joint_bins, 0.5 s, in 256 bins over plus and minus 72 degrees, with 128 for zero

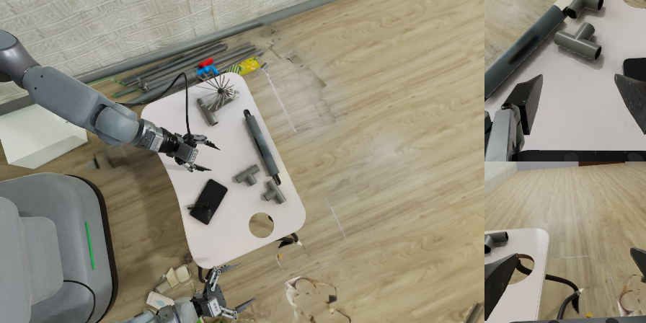R joints -78 79 30 116 11 -24 -4, 535 -203 116, 95 15 -27, 15 -99 -1, 101. L joints 43 -31 9 -117 -48 43 -6, 521 160 106, 67 -35 -65, -60 -77 -22, 65. Camera 568 -12 1019, 4 16 -99, 97 -24 0

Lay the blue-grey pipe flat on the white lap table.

128 128 128 128 128 128 128 255 37 94 215 180 144 126 194 161
